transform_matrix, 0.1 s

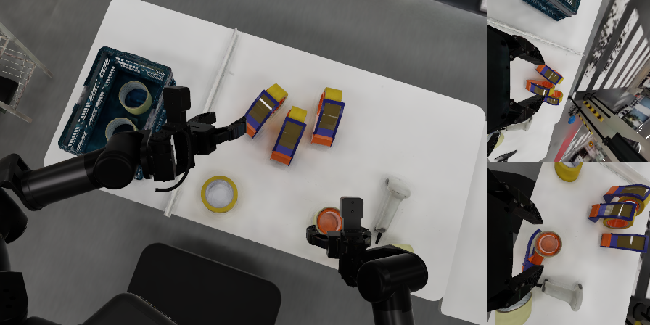R 360 -305 84, 32 8 -94, 28 -96 1, 99. L 521 33 246, 66 -35 -66, 0 -88 47, 80. Camera 235 -78 1293, 18 4 -98, 30 -96 1
right matrix: 0.904 0.279 0.323 0.360 0.266 -0.960 0.084 -0.305 0.333 0.010 -0.943 0.084; gripper: 0.099
left matrix: 0.751 -0.004 0.660 0.521 0.305 -0.885 -0.352 0.033 0.585 0.466 -0.663 0.246; gripper: 0.080

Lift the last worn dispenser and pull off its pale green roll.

right matrix: 0.904 0.281 0.321 0.383 0.267 -0.960 0.088 -0.297 0.333 0.006 -0.943 0.058; gripper: 0.100
left matrix: 0.752 -0.004 0.659 0.521 0.305 -0.885 -0.353 0.033 0.585 0.466 -0.664 0.246
